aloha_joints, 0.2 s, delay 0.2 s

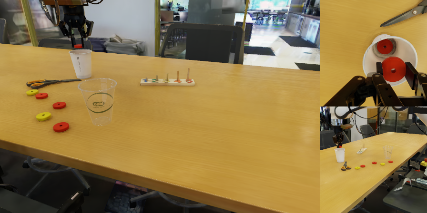R joints 21 45 1 -64 -1 109 4, 708 275 137, 0 0 -100, -29 96 0, 37. Camera -2 -365 299, 83 33 -44, 37 -93 1
[0.358, 0.789, 0.022, -1.120, -0.023, 1.911, 0.076, 0.42]

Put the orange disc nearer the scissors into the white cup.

[0.359, 0.819, 0.020, -1.170, -0.025, 1.993, 0.076, 0.41]
